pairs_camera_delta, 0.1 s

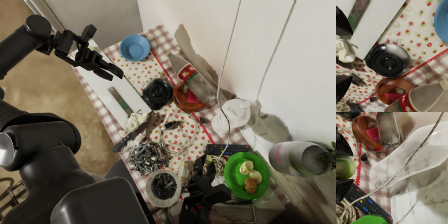R 157 197 860, 32 -57 76, 69 69 22, 37. L -228 -155 940, 58 36 73, 79 -2 -62, 66. Camera 1063, 0 -27 -96

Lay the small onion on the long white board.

R: position x=-42 y=-21 z=-9 rotation rx=+4.5 ry=+1.4 rz=-10.2 grip=-37 | L: position x=+42 y=+46 z=-21 rotation rx=-7.6 ry=+6.0 rz=+0.4 grip=+1
